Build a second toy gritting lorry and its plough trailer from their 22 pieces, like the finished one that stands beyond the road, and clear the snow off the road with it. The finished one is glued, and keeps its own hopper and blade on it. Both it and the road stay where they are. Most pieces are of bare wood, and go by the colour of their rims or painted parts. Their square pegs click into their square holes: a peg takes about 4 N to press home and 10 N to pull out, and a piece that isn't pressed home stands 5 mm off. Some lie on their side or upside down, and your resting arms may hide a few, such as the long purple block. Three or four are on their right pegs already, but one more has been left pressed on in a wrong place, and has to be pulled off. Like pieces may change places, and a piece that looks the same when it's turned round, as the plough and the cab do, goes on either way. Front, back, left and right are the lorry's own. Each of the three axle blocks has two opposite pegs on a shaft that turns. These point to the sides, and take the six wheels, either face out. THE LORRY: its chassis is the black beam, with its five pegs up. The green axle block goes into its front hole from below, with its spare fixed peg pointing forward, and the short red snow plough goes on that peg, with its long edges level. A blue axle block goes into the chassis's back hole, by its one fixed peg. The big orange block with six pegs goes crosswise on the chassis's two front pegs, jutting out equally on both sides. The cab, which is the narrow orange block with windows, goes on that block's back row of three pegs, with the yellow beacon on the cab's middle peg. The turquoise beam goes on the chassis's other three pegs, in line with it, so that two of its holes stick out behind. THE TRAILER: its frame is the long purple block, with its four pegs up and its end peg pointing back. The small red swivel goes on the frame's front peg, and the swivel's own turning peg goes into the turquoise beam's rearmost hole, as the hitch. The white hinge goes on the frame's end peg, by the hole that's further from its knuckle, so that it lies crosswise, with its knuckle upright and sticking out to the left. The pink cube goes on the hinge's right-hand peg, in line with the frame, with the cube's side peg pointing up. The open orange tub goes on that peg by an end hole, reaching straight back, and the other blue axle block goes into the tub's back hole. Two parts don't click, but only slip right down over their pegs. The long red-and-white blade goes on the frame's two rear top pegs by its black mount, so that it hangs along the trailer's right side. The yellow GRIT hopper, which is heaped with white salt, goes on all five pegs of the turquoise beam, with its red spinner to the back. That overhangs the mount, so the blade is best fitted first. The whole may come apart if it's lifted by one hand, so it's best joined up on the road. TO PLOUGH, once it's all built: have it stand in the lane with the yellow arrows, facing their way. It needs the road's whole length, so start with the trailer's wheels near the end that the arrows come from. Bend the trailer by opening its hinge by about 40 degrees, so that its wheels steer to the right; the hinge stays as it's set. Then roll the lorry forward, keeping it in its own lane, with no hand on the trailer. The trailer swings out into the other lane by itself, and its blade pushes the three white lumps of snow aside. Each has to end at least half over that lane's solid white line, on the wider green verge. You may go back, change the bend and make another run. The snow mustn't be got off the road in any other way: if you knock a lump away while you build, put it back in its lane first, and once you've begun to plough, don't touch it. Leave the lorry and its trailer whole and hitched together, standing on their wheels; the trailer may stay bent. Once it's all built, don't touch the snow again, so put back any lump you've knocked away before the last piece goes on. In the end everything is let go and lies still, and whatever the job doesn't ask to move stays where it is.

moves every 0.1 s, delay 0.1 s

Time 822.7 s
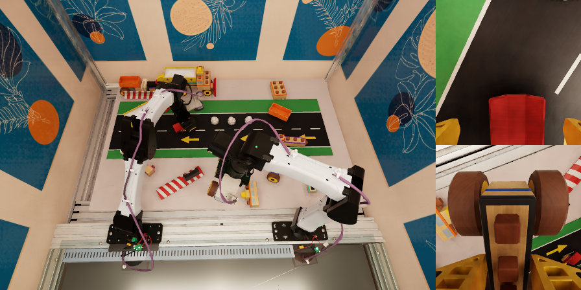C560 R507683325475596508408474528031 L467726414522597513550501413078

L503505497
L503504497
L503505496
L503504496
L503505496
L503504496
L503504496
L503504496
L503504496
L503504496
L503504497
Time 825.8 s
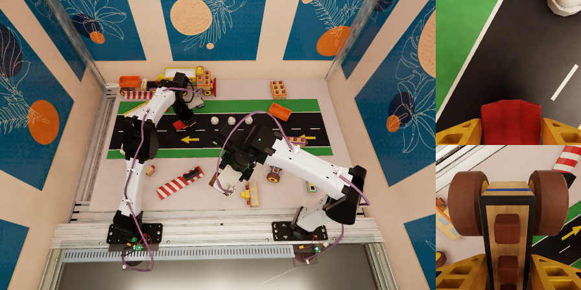C560 R511683332475596510419474553031 L469724414522597513557498418043

R514502513491527502490 L531449498507482478490
R515503512490527502490 L534441502510482475490
R516503511490527502490 L535438505511482473490
R516503510490528502490 L534439502509482472490
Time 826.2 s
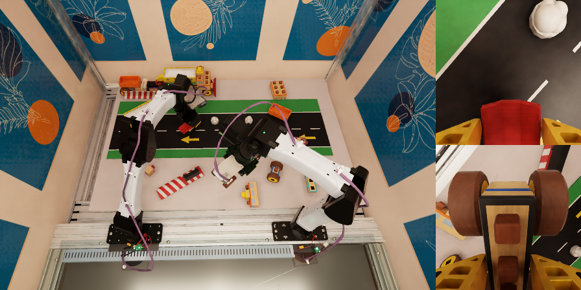C560 R514683338476596511436476573031 L475719410533593518571488430043

R517503509490528502490 L534440501508483471490
R518504508490527502490 L534439498507484471490
R519504508489527502490 L534438496507485470490
R519505507489527502490 L533435492507486469490
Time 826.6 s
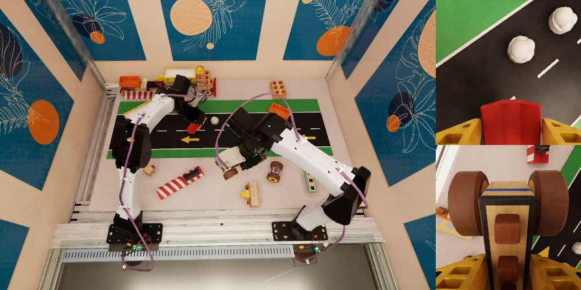C560 R518683343476596512458478588031 L482713407546585524579473445043

R519505506489527502490 L532434490506487468490
R519506505489527502490 L531432488505489468490
R520506505489527502490 L530432487505490467490
R515506501484543504490 L528433483503492467490
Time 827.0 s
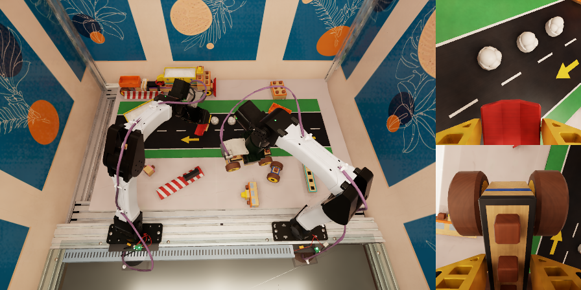C560 R523683347476596513483482597031 L489705402559575530579454459043

R510506496480558506490 L527433479502493467490
R505506492477570508490 L525432476501495467490
R505506492475577509490 L524431472501496467490
R505506493474580509490 L521432468500498467490
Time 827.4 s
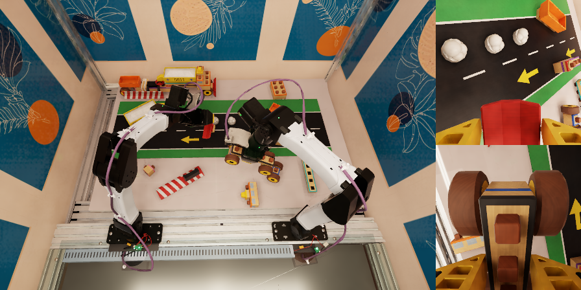C560 R525683348476596513540498592031 L494698393572562531569433472043

R505506493474582509490 L519433465499499467490
R505506493474583509490 L517434462498501467490
R505506494474584509490 L515436459498502468490
R505506494480562506490 L512442470502503474490
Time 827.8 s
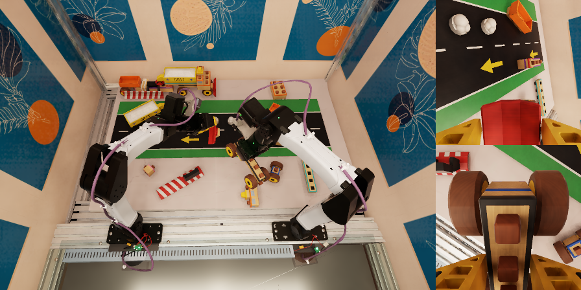C560 R524683348476596512591518537031 L497691382583547529552416486043

R505506494480562506490 L510445470502505476490
R505506494479566507490 L510447468502505477490
R511506498480560506490 L514455469503506480490
R516506502483550505490 L520458474505506483490
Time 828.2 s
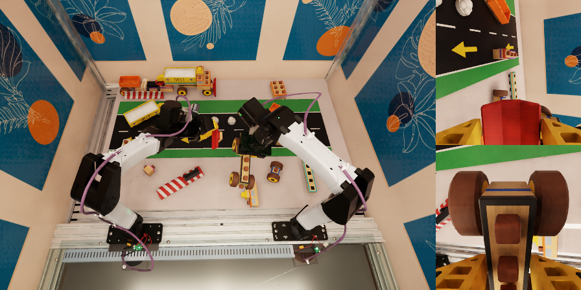C560 R524683348476596512594527477031 L500686374590536525539408494043

R520506505486540503490 L521461485508505486490
R521507505487534503490 L518466490509504489490
R521507503488531503490 L511470495510502491490
R521507503488529503490 L507474497510501493490
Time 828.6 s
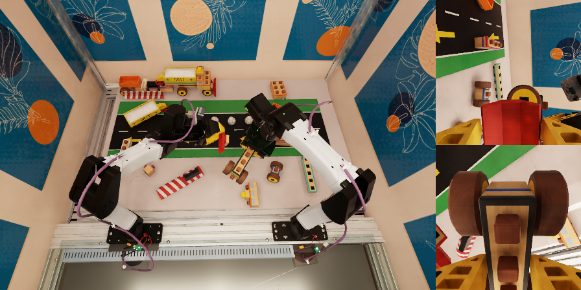C560 R530683352476596513578528443031 L506683370593530522532405494043

R521507502488528503490 L504477499509501494490
R520507501488528503490 L502480500509500495490
R520508500488528503490 L501480500509500495490
R520508499488528503490 L501481500509500495490
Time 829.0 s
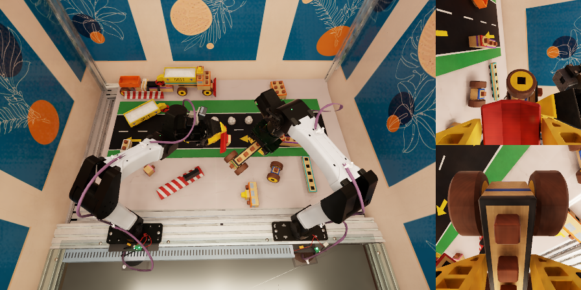C560 R535683356475596515559527424031 L507682370593529522531405493043

R521508499488528503490 L501481500508500495490
R521508498488528503490 L501482500508500496490
R521508497488527503490 L501482500508500496490
R521508497487527504490 L501482500508500496490
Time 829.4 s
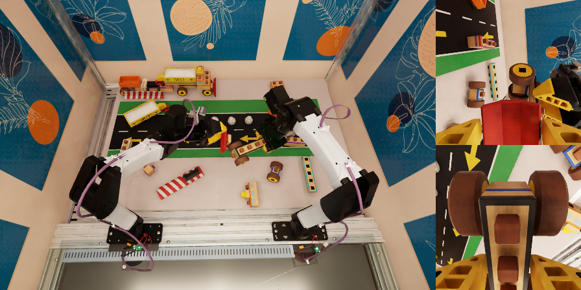C560 R541683359476596516536524410031 L507681370593528522530405493043

R521508496487528504490 L500482500508500496490
R520508497488527504490 L500482500508500496490
R513508495490520504490 L500482500508500496490
R511507495490519504490 L500482500508500496490
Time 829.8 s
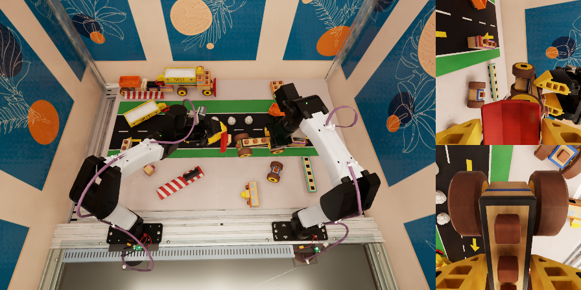C560 R547683361476596516512519403031 L507681370593528522531405493043

R510507494490518504490 L500482500508500496490
R509507493491516503490 L500482500508500496490
R503507492492511502490 L500483500508501496490
R498506491493507502490 L500485499507500497490
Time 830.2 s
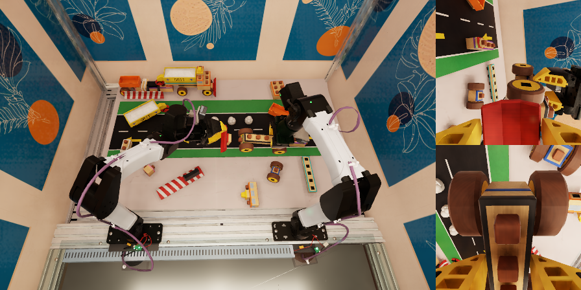C560 R549683362476596517498517401031 L507680370594527523529405491043

R495505491493505501490 L500487498505500498490
R493504492494504501490 L499489498504500498490
R494504492494503501490 L499489498504500498490
R497504493494502501490 L499489498504500498490
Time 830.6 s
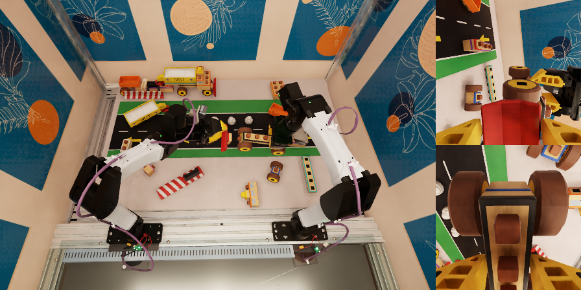C560 R547683361476596516496516401031 L507680370594526523528405490043

R500504494495502500490 L499489498504500498490
R500504495495502500490 L498490498504500499490
R500504495495502500490 L498490498503500499490
R500504495495502500490 L498490498503500499490
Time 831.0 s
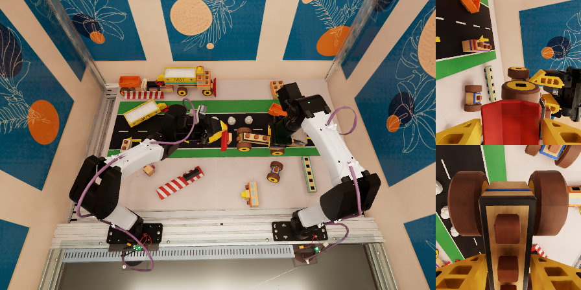C560 R547683361476596516495515401031 L507680370594525523528405489043

R500504495495502500490 L498490498503500499490
R500504494495502500490 L498490498503500499490
R500504495495501500490 L498490498503500499490
R500504496496501500490 L499491498503500499490
R499504496496501500490 L499493499
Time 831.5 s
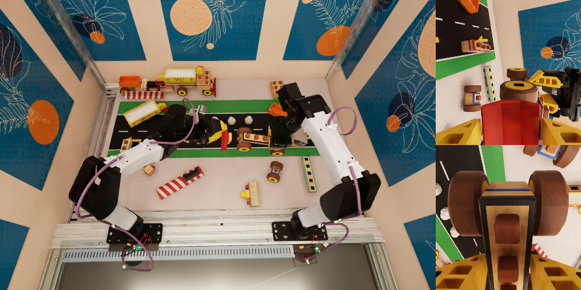C560 R547683361476596516494514401031 L507678370594524523527405488043

R499504496496501500490 L499496500
R499504496496501500490
R500504496496501500490
R500504497496501500490
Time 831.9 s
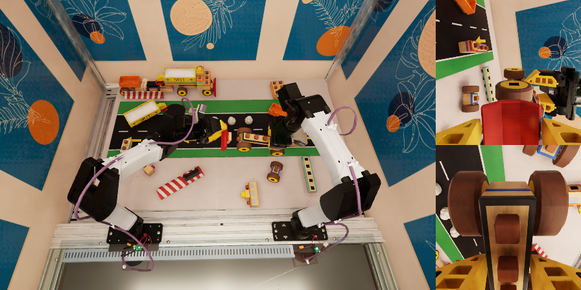C560 R547683361476596515494514401031 L507677370594524523527405487043

R500504496496500500490
R500504496496500500490
R500504496496500500490
R500504497496500500490
R500504497496501500490
R500504497497501500490
R499505498497500500490
R499505498497500500490
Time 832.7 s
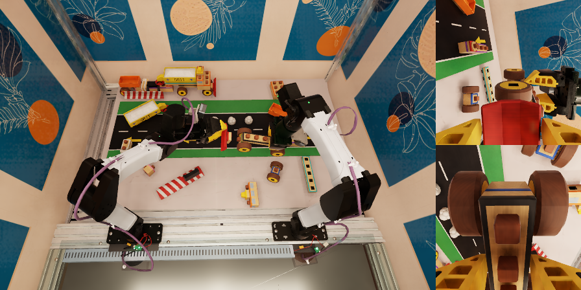C560 R547682361476596515494514401031 L507677370594524523527405486043

R499504498497500500490
R499505498497501500490
R499505498497501500490 L504500500502500498490
R499505498497500500490 L506501499503500497490
R499505498497500500490 L507501500504500496490
R500505498497500500490 L509504499502501497490
R500505498497500500490 L511506500
R499505498497500500490 L511508501
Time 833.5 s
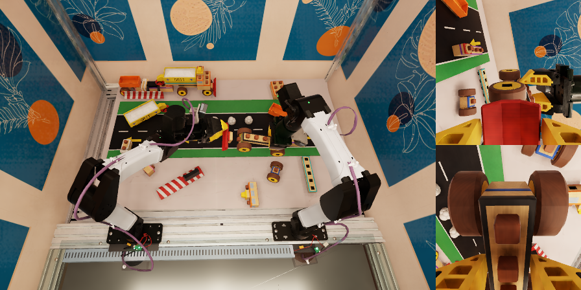C560 R547682361476596515494514401031 L508675369595519523524405481043

R499505498497500500490 L509510502
R499505498497500500490 L507512503497499500490
R499505498497500500490 L505512504496499500490
R499505498497500500490 L505513504496499500490
